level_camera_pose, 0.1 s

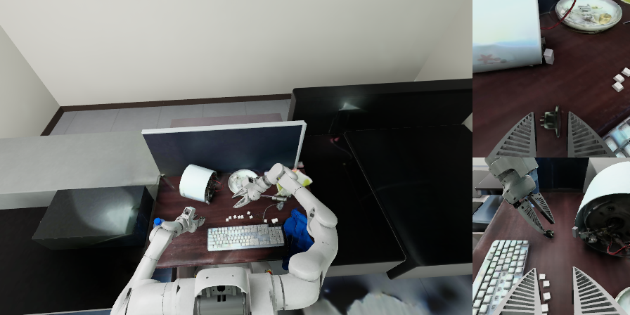R -35 1183 670, -70 70 -10, -14 0 99, 49. L -252 1293 622, 27 78 56, 90 1 -45, 45. Camera 1339, -2 76 65, 100 3 0
R491796418430570490486500599049 L437823406527578556590501455045

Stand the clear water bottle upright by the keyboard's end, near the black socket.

R491796418430571490486500599050 L433814398524576561592502462055
